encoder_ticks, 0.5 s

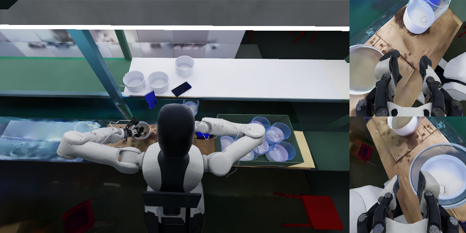R joints -154 34 142 -128 19 -1 18, 313 -20 251, 13 78 -61, 79 -45 -41, 33. L joints 89 32 -50 -128 10 -29 21, 284 253 256, 37 -74 -56, -75 -59 29, 33. Camera -184 -25 1356, 49 3 -87, 3 -100 -1
299,2437,3662,597,2268,2040,2252,33,3063,2408,1479,591,2167,1723,2290,33

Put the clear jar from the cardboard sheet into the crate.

291,2454,3668,604,2280,2045,2249,34,3063,2408,1479,591,2167,1723,2290,34
